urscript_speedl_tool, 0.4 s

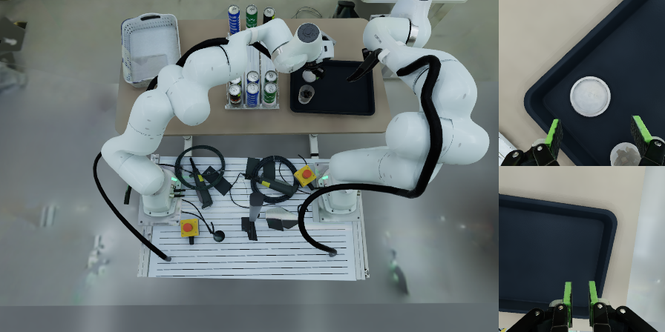R 501 998 686, 0 100 0, 100 0 9, 19. L 268 1080 704, 22 95 21, 74 -3 -67, 84. Camera 1151, 0 97 24, 100 0 0

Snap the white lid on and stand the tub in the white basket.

speedl(in_tool([0.000, 0.000, 0.000, 0.00, 0.00, 0.00]), a=5) # right
rq_move(196) # right
speedl(in_tool([0.011, -0.009, 0.025, 0.02, 0.00, 0.12]), a=5) # left
rq_move(0) # left
